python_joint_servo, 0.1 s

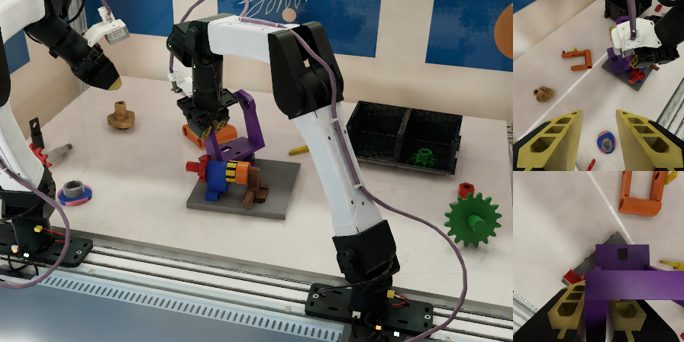R joints 54 124 114 -65 8 0, 297 72 125, 26 13 -96, 79 -60 13, 12. L joints 9 69 67 -63 34 50, 270 252 230, 45 -49 -74, -74 -67 0, 40. Camera -816 -344 756, 82 23 -52, 27 -96 0
right.servo_j([0.936, 2.161, 1.992, -1.136, 0.131, -0.007])
right.gripper.move(0.012)
left.servo_j([0.160, 1.198, 1.169, -1.091, 0.597, 0.873])
left.gripper.move(0.040)

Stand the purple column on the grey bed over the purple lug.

right.servo_j([0.942, 2.118, 1.940, -1.051, 0.267, 0.245])
right.gripper.move(0.000)
